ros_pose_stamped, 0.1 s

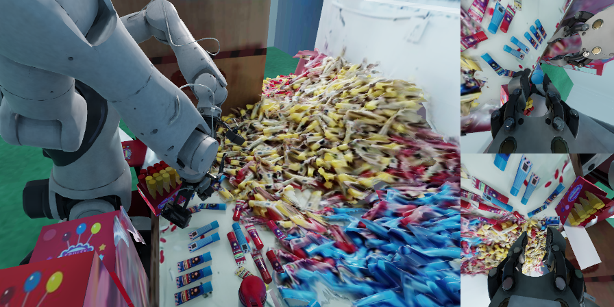R 272 -247 215, 6 33 -94, -69 70 20, 37. L 306 -158 247, -30 -62 -73, -61 -46 65, 22. Camera 213 -747 735, 24 76 -60, 95 -30 0
right_pose: {position: {x: 0.2723, y: -0.2470, z: 0.2148}, orientation: {x: -0.362, y: 0.916, z: 0.146, w: 0.092}}
right_gripper: {position: 0.0366}
left_pose: {position: {x: 0.3063, y: -0.1580, z: 0.2468}, orientation: {x: 0.856, y: -0.363, z: -0.021, w: 0.369}}
left_gripper: {position: 0.0223}

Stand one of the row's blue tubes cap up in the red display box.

right_pose: {position: {x: 0.2727, y: -0.2800, z: 0.2074}, orientation: {x: -0.318, y: 0.938, z: 0.120, w: 0.069}}
right_gripper: {position: 0.0372}
left_pose: {position: {x: 0.2786, y: -0.1526, z: 0.2583}, orientation: {x: 0.848, y: -0.409, z: -0.009, w: 0.337}}
left_gripper: {position: 0.0117}
